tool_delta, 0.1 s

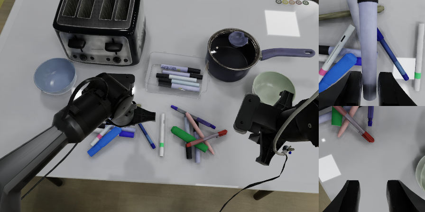R 228 509 177, -4 97 24, 41 -20 89, 26. L -88 577 226, 0 98 18, 100 1 -8, 15. Camera 692, 0 91 42, 100 0 0

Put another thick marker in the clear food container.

R500500500500500500501 L501502500498501500485
